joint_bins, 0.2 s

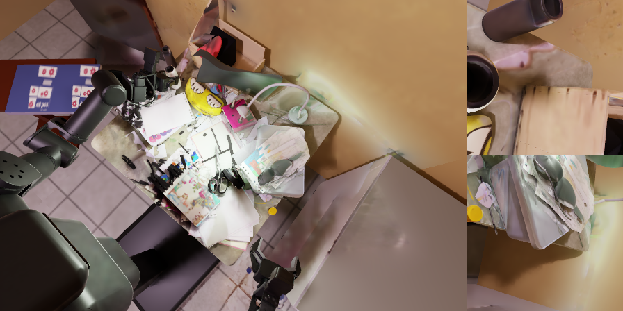R joints 21 -12 -26 -152 0 69 42, 366 -312 165, 79 26 -55, 31 -95 0, 107. L joints -13 34 4 -97 52 54 29, 555 438 70, 73 22 -65, 29 -96 0, 45. Camera 323 -159 892, 19 19 -96, 70 -71 0

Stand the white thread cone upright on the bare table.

128 128 128 128 128 128 128 255 128 129 132 122 133 134 132 0
